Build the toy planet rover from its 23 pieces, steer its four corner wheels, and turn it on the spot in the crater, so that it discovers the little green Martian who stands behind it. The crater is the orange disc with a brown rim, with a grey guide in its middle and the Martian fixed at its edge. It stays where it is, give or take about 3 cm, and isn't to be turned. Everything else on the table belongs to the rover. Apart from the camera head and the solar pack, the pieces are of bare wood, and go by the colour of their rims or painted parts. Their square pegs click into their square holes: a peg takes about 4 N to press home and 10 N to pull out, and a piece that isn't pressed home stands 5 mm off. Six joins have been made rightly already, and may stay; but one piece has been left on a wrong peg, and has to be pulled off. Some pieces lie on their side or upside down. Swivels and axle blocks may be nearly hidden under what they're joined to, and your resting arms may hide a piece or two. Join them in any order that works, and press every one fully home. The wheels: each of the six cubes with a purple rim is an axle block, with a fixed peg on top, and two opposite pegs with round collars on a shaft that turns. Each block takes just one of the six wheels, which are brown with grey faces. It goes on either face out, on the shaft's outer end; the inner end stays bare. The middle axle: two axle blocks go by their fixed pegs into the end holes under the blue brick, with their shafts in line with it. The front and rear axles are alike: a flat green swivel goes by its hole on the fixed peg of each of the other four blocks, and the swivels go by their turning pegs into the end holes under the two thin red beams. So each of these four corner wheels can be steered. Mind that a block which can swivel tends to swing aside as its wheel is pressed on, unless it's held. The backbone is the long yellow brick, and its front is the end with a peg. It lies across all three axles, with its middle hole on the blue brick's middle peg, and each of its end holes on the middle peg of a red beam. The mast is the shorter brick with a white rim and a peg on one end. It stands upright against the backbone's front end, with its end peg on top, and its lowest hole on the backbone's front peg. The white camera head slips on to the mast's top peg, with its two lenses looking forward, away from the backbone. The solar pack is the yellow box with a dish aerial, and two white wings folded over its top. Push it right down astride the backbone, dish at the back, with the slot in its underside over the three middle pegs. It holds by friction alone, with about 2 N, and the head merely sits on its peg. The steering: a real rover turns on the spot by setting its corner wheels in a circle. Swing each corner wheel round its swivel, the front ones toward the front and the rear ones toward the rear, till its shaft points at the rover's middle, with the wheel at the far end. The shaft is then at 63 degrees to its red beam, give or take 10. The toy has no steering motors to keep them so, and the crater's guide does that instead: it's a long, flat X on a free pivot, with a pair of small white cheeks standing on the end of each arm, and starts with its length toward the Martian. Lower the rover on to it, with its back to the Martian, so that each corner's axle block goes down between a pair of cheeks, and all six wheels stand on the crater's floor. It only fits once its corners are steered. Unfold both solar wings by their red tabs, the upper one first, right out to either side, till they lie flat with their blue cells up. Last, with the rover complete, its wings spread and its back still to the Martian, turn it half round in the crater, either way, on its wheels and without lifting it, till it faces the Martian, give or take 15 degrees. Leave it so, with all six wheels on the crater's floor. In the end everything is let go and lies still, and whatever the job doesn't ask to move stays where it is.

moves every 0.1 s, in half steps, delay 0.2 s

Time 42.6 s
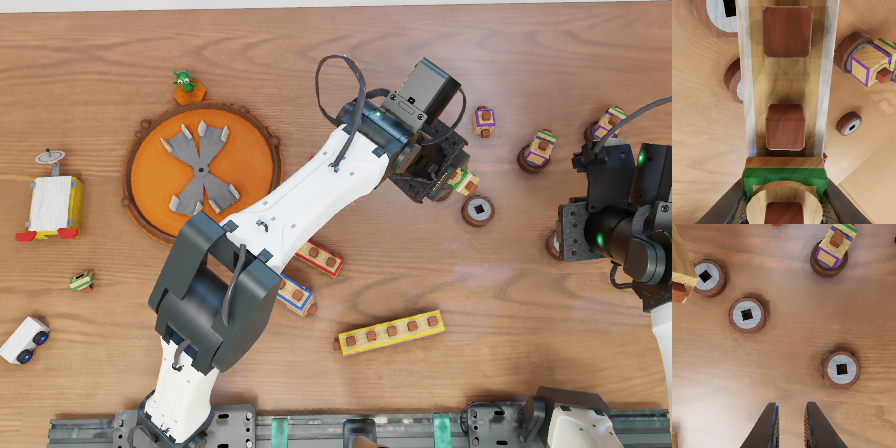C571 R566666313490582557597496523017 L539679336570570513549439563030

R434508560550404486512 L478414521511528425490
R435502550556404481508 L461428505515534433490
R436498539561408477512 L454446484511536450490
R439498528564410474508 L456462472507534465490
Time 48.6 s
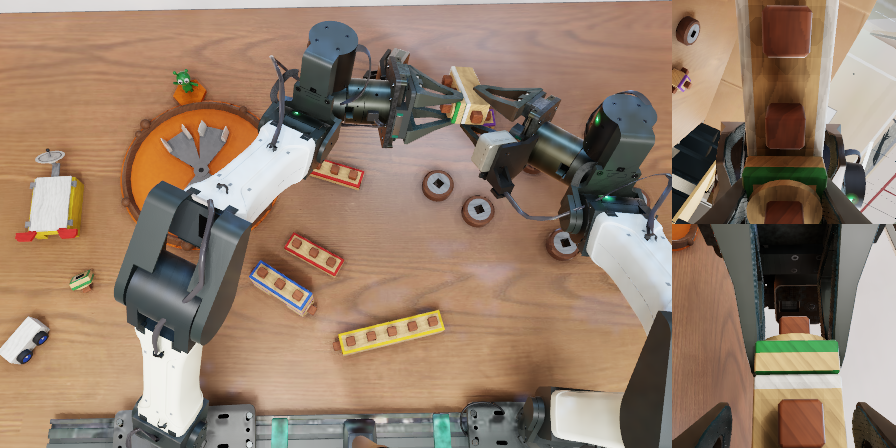C571 R539663347425519563512410541034 L533660344599513502511410543030

R500502497498500499470
R500502497498500499470
R500502497500500500470
hold
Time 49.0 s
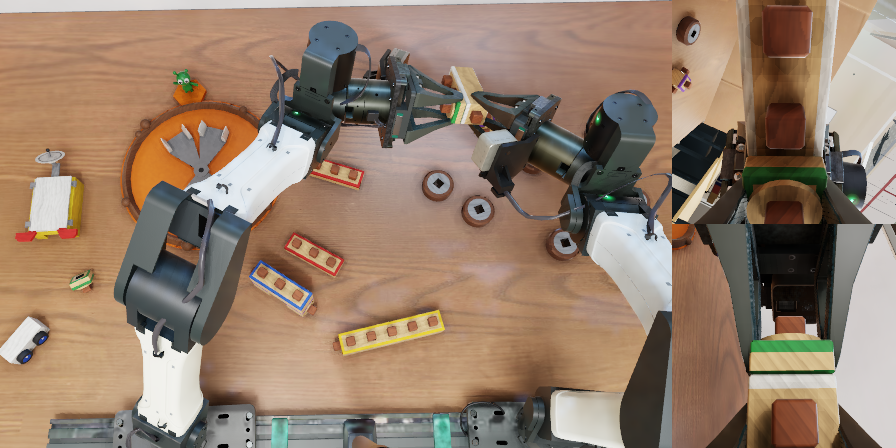C571 R539663347425519563512410541031 L533660344599514502511411543030

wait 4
R500504497
hold
R500504497
R500504497
R500504497
R500504497
R500504497
R500504497
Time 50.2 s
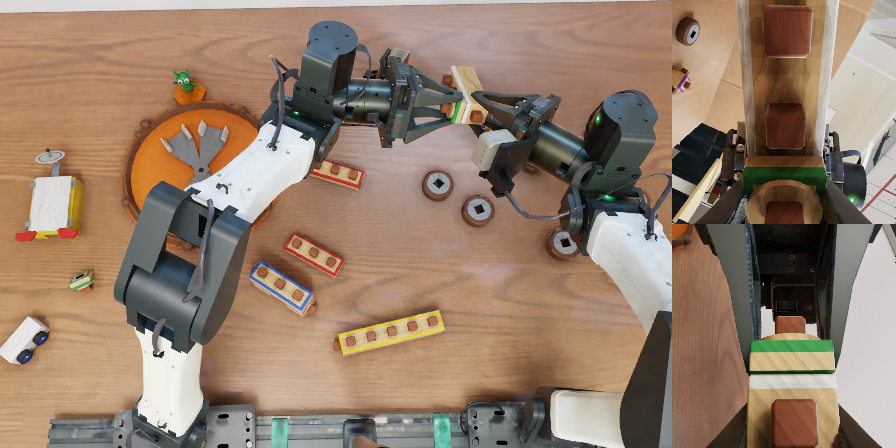C571 R539663347425519564512409541031 L533660344599513502511410543030

R500504497
R500504497
R500504497
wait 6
R506502502498502499490 L498502503
R511502506498506499490 L493504505
R520500511500510497490 L491506508499498502490
R529500515500514497490 L486508512
R536498519501518496490 L482510514497496500490
R541496522501520496490 L476512517497494500490
R549496526502526494490 L471516520496494502490
